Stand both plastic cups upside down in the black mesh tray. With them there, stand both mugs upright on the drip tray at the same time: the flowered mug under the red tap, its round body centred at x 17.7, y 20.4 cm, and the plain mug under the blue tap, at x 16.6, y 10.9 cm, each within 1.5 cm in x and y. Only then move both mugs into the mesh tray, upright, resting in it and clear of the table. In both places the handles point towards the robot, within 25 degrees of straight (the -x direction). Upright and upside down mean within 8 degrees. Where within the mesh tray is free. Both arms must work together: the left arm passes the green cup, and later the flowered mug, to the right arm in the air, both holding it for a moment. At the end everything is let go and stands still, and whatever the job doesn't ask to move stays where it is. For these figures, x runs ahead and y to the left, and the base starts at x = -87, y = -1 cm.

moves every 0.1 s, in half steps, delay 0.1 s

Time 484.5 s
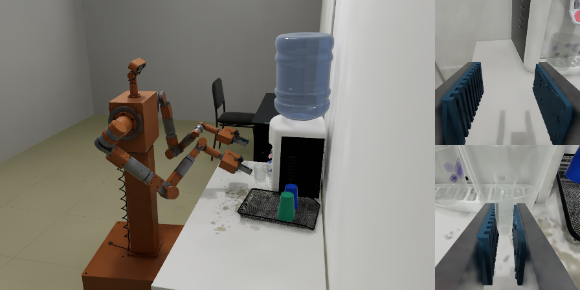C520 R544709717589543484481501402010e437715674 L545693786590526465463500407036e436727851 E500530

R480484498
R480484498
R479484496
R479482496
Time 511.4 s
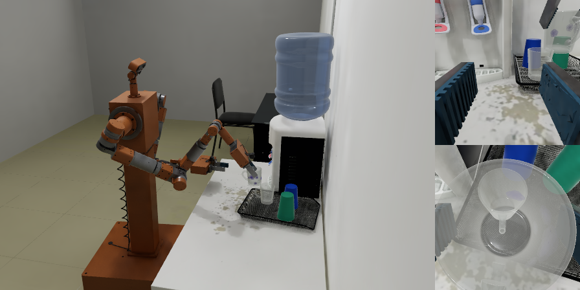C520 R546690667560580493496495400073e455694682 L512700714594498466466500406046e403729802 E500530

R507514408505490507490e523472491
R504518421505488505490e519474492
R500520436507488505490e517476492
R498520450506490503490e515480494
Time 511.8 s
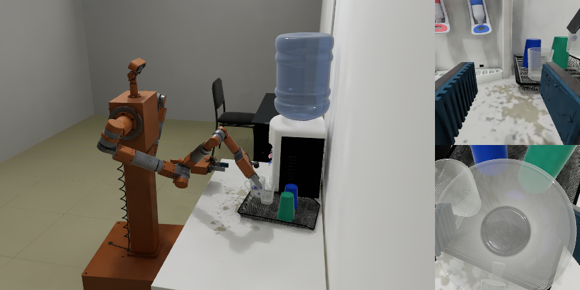C520 R546695649556583502505499400073e459688680 L512700714594498466466500406046e403729802 E500530

R498516464504494502490e510486497
R498510480502496502490e506492497
R499502494e502496498
hold
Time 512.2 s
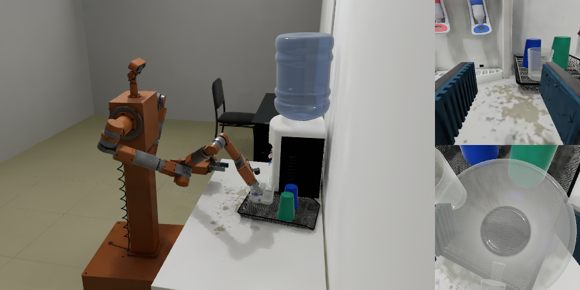C520 R546697644555583505509501400073e461686679 L512700714594498466466500406046e403729802 E500530

hold
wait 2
R502512500
R506522499
R506524501
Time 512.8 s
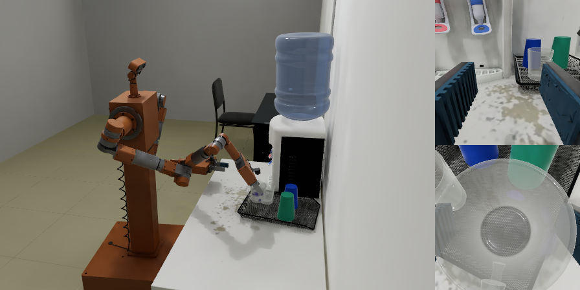C520 R547698643556583505508500400073e460687679 L512700714594498466466500406046e403729802 E500530

R506528501
R506528499e490520487
R504526500e490520485
R502518496
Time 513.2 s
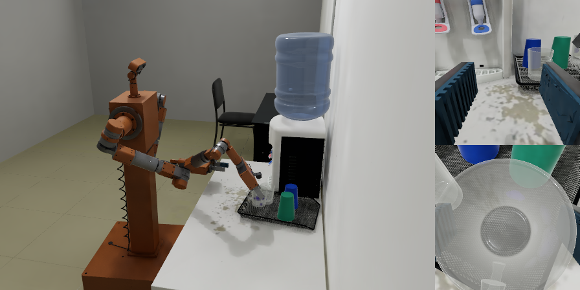C520 R548704644555583505509500400073e459690679 L512700714594498466466500406046e403729802 E500530

R502514500
R504516500
R504518500
R502516500
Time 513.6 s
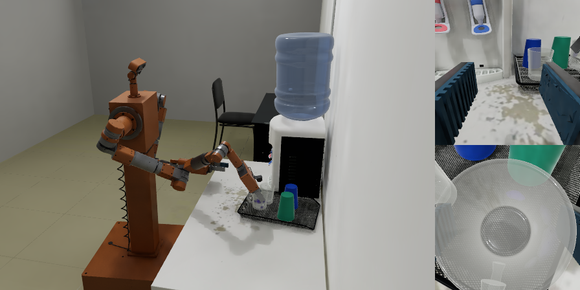C520 R549707644555583505509500400073e458692678 L512700714594498466466500406046e403729802 E500530

R502514500
R502514500e495514489
R502510500e494512487
R500510498
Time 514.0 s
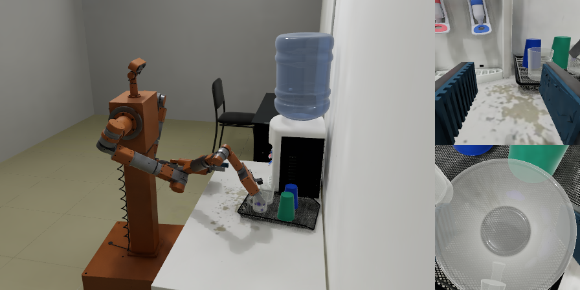C520 R549710644555583505509500400073e457693677 L512700714594498466466500406046e403729802 E500530

R500508500
R502510500
R502510500
R500508500
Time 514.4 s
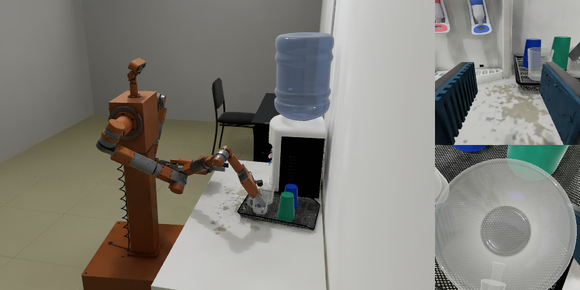C520 R550712644555583505509500400073e456694676 L512700714594498466466500406046e403729802 E500530

R500508500
R500508500
R500508500
R500508500
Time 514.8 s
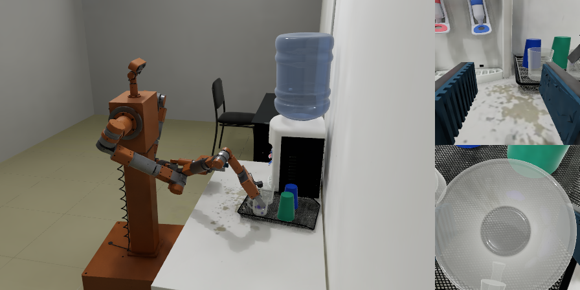C520 R550714644555583505509500400073e455695676 L512700714594498466466500406046e403729802 E500530

R500510500e495510491
R500510500e495512489
R500510498
R500506500
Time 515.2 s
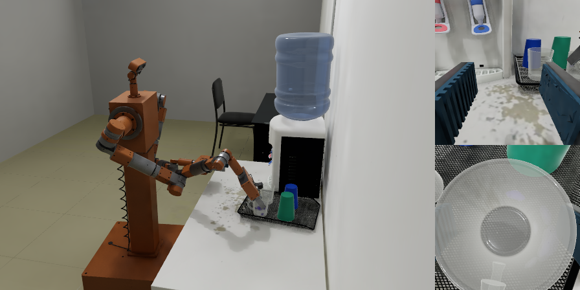C520 R550715643555583505509500400073e455697675 L512700714594498466466500406046e403729802 E500530

hold
hold
hold
R500500500500500500515
R500500500500500500515
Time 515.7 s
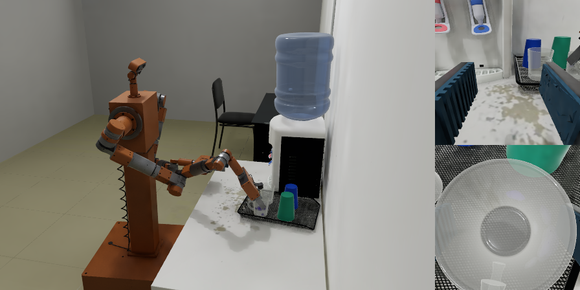C520 R550715643556583505509500400079e455697675 L512700714594498466466500406046e403729802 E500530

R500500500500500500509
hold
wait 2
R496488500
R492478499
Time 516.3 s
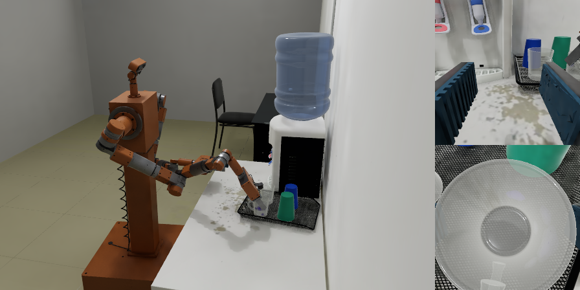C520 R550715643555583505509500400087e455696675 L512700714594498466466500406046e403729802 E500530

R492476499
R492476499
R492474497
R492476497
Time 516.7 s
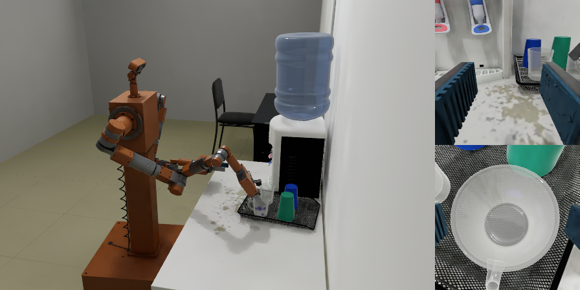C520 R548709643555583505509501400087e456695675 L512700714594498466466500406046e403729802 E500530

R492476499
R492474499
R492474499
R496486498
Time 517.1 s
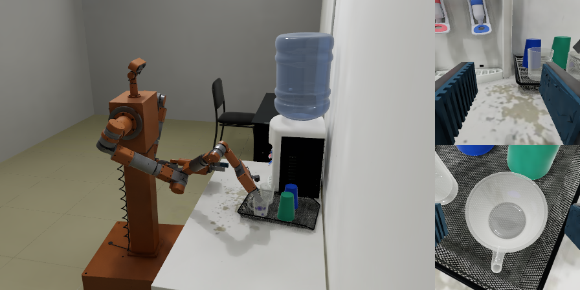C520 R546704643555583506509501400087e457694675 L512700714594498466466500406046e403729802 E500530

Re499504490
Re499506490
hold
hold
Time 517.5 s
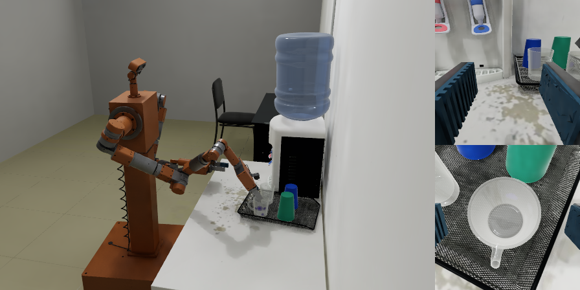C520 R546703643556583505509500400087e457694674 L512700714594498466466500406046e403729802 E500530

hold
R497496504500502498500e494506503
R486488514497508492500e479522511
R473476527496512484500e462542519
R461464547495514476500e447552527
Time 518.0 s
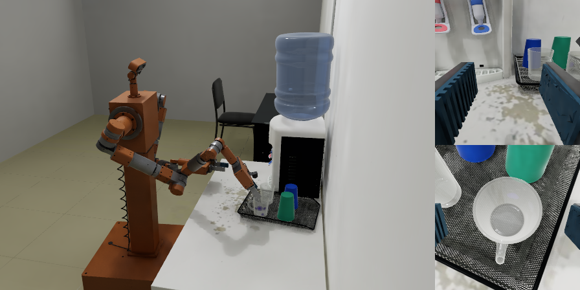C520 R543700646561579501503498400087e453698676 L512700714594498466466500406046e403729802 E500530

R450454567497512472500e435558530
R440452584501506472500e431554531
R438452586503502471500e433548528
R447460575505500477500e444536523
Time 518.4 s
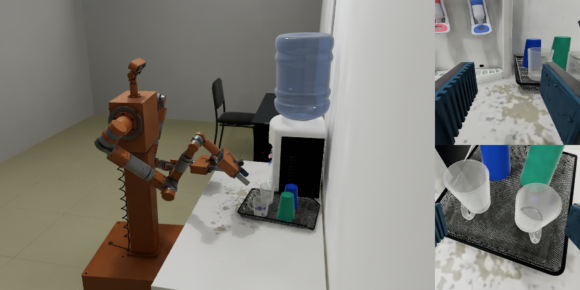C520 R531689662577564496496498400087e441708681 L512700714594498466466500406046e403729802 E500530

R464478549505500487500e465520512
R486492518e486508504
hold
hold
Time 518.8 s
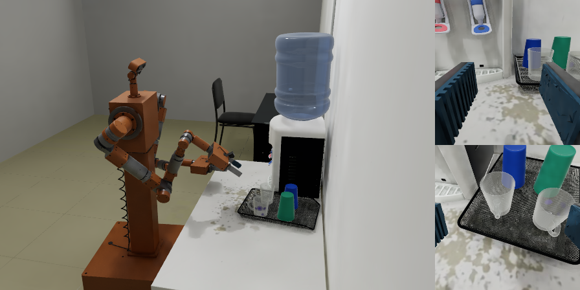C520 R526685668581559497496500400087e435712684 L512700714594498466466500406046e403729802 E500530

hold
hold
hold
hold
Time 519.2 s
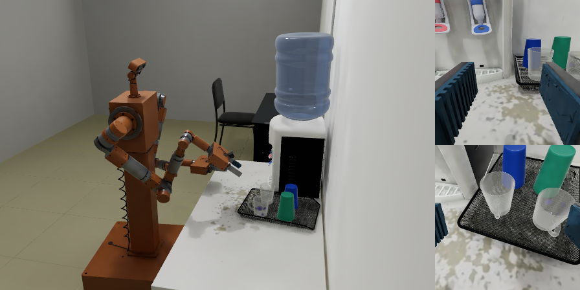C520 R526685668581559497496500400087e435712684 L512700714594498466466500406046e403729802 E500530

hold
hold
hold
hold
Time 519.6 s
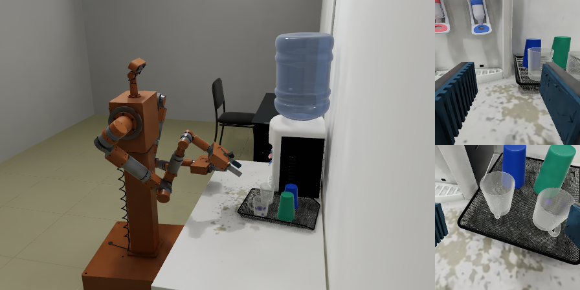C520 R526685668581559497496500400087e435712684 L512700714594498466466500406046e403729802 E500530

hold
hold
hold
hold
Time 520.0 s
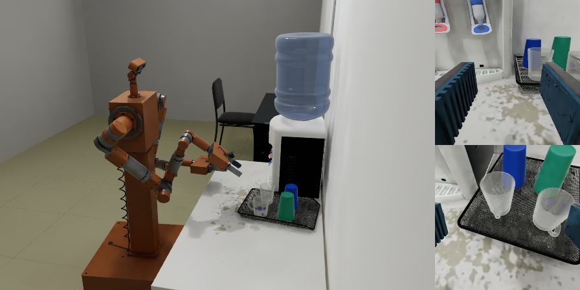C520 R526685668581559497496500400087e435712684 L512700714594498466466500406046e403729802 E500530

done
